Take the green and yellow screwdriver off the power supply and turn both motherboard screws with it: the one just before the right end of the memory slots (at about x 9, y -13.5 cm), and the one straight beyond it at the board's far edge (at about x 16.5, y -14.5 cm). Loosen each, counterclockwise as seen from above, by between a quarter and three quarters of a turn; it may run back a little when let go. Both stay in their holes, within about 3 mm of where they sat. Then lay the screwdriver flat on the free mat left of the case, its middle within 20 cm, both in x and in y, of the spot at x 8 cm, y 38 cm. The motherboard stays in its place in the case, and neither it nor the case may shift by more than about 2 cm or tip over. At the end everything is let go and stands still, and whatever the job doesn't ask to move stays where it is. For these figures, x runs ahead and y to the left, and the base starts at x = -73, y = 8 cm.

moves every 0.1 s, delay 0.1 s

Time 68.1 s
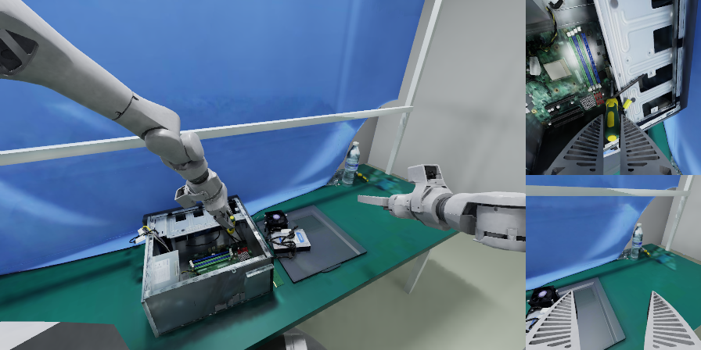C527 R593591387497547588600503501119e595593250 L474621392525591534489467594026e429478309 E500527

L498501499
L499501499
L499501499
L499501499
L499501499
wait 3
L500501500500498499490
L501501502500496499490
L501500502500493498490
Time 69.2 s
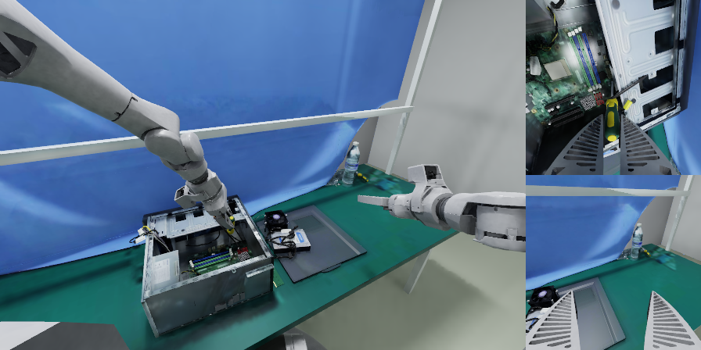C527 R593591387497547588600503501119e595593250 L474621392525591535486468594026e428479309 E500527

L501500501501491497490
L501500500502488496490
L501500500502487496490
L500500500502487496490
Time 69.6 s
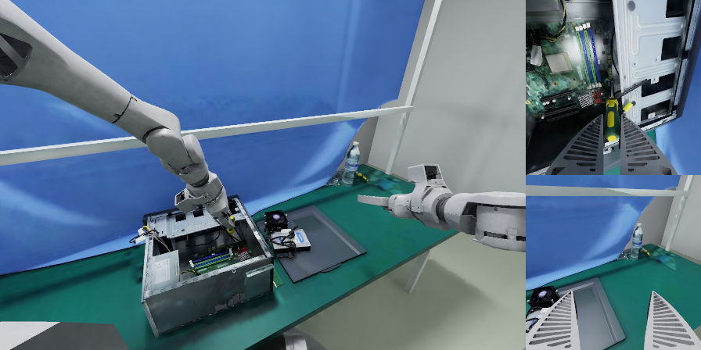C527 R593591387497547588600503501119e595593250 L474621392523589540470467590026e427479309 E500527

L500500500502487495490
L500500500502487495490
L500500501502487496490
L500500501502487496490
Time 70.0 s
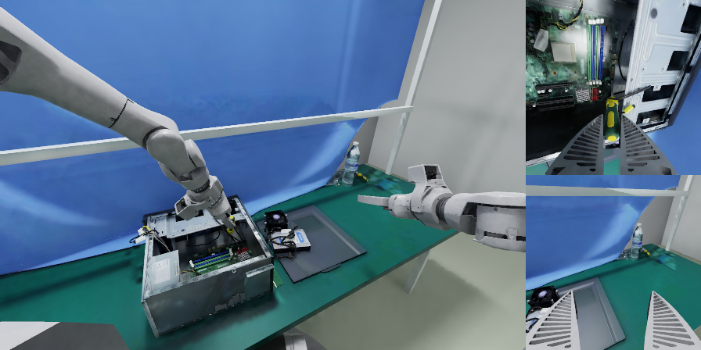C527 R593591387497547588600503501119e595593250 L474621392520586546452467582026e424480308 E500527

L500500500502487496490
L500500500502487496490
L500500500502487496490
L500500501502487496490
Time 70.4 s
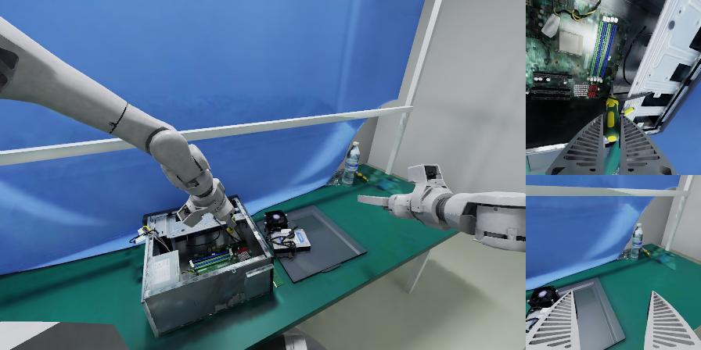C527 R593591387497547588600503501119e595593250 L474620393516584552437468571026e422482308 E500527

L500500501502487496490
L500500501502487495490
L500500501502487495490
L500500501502486496490
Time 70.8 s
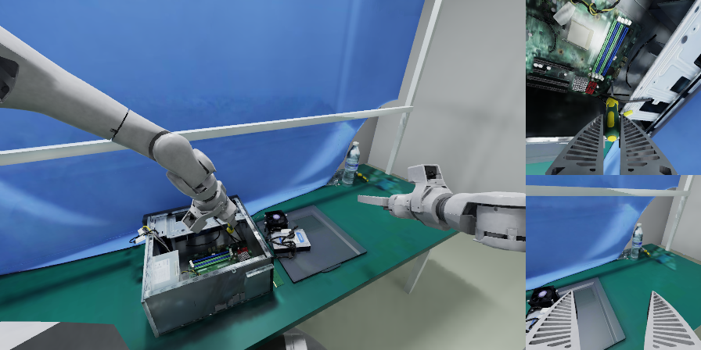C527 R593591387497547588600503501119e595593250 L473620393511582556424471558026e420485309 E500527

L500500500502486496490
L499500500502487496490
L499500500502487496490
L499500501502486496490
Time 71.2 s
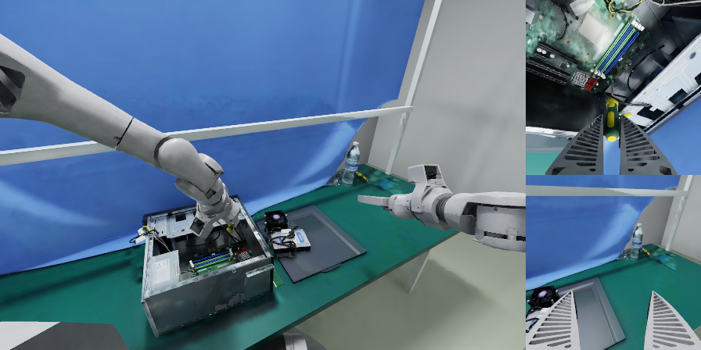C527 R593591387497547588600503501119e595593250 L473620393505580560413474542026e420488310 E500527

L499500501502486495490
L499501500502487496490e497513504
L499500500502486496490
L498501500502486496490
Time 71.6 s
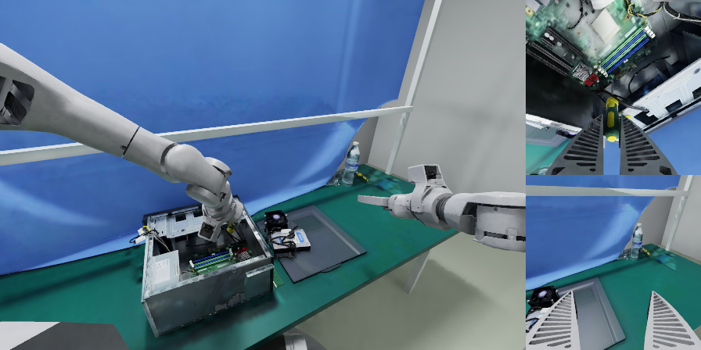C527 R593591387497547588600503501119e595593250 L473620393498578562405479524026e420492312 E500527

L498501500502486496490
L499500500502486496490
L499500500502486496490
L499500500502486496490
